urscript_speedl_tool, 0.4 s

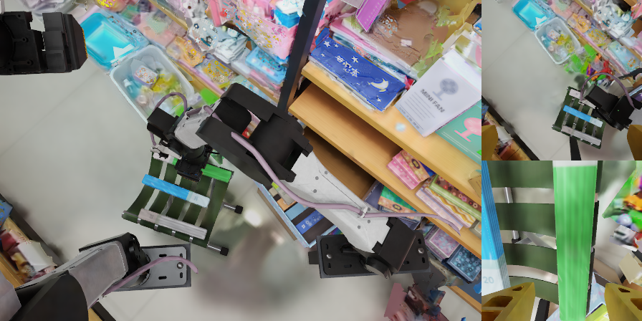R -116 886 254, -4 100 0, 33 1 94, 48. L -266 378 262, -4 85 52, 100 1 6, 93. Camera 704, 0 96 28, 100 0 0

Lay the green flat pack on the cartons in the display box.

speedl(in_tool([0.000, -0.001, 0.000, 0.00, 0.00, 0.00]), a=5) # right
rq_move(126) # right
speedl(in_tool([0.000, 0.000, 0.000, 0.00, 0.00, 0.00]), a=5) # left
rq_move(0) # left
